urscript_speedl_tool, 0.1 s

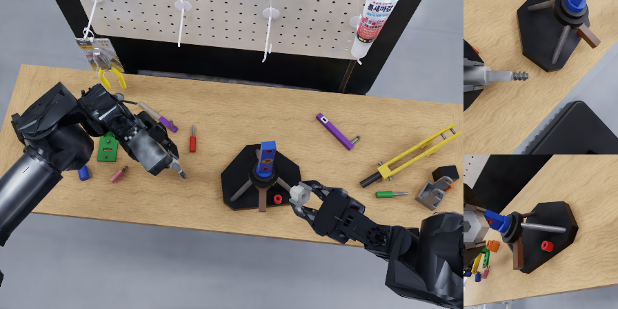R 137 871 251, -54 62 57, -50 31 -81, 32. L -136 921 351, 39 92 -9, -71 24 -66, 20. Camera 1164, 0 93 36, 100 0 0

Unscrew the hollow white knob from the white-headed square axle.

speedl(in_tool([0.066, -0.047, -0.064, -0.15, 0.26, -0.13]), a=5) # right
rq_move(255) # right
speedl(in_tool([0.000, 0.000, 0.000, 0.00, 0.00, 0.00]), a=5) # left
rq_move(255) # left
